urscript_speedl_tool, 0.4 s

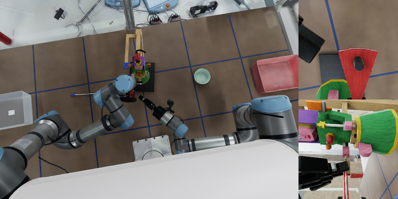R -53 1073 206, -76 10 64, 8 100 -6, 31. L -110 1063 293, 2 96 26, -100 0 5, 16. Camera 1347, -1 98 18, 100 1 0

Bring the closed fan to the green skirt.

speedl(in_tool([0.000, -0.001, 0.000, 0.00, 0.00, 0.00]), a=5) # right
rq_move(165) # right
speedl(in_tool([-0.009, 0.001, 0.003, 0.00, 0.00, 0.00]), a=5) # left
rq_move(255) # left
